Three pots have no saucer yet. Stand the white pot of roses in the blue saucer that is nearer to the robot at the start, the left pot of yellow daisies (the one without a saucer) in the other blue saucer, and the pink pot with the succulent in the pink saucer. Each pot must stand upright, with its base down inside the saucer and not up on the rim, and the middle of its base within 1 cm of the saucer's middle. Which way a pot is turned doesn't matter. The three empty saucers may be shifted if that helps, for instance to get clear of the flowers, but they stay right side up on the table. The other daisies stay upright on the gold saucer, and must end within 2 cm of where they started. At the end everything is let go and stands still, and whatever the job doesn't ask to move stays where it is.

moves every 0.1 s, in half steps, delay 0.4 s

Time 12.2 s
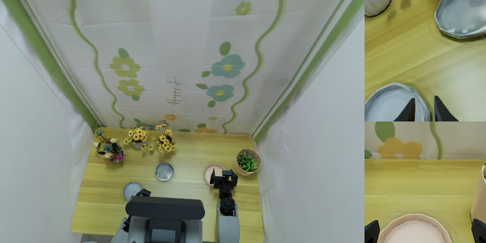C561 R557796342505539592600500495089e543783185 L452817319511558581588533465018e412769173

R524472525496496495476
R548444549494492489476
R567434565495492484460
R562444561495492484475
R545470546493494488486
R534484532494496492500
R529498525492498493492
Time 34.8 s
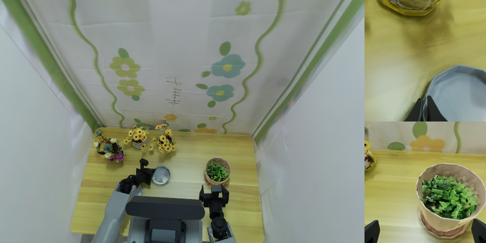C561 R540779317499544590600500501089e560767162 L465826351556559558583468454005e410787213

hold
hold
hold
hold
L492470506
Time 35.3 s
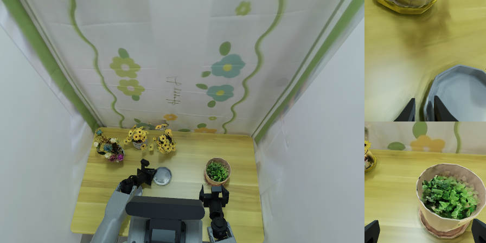C561 R540779317499544590600500501089e560767162 L466827350557559558582467453018e408787214

L483444511
L487452510
L495478506
hold
L502504496
L502504496
L503502498
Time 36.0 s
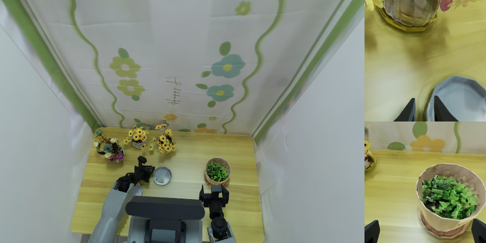C561 R540779317499544590600500501089e560767162 L463819353556558559582468453018e407787215

hold
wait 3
L470496497512494499514
L441492495522486499514
L439500489517486499508
L439504483516488501515
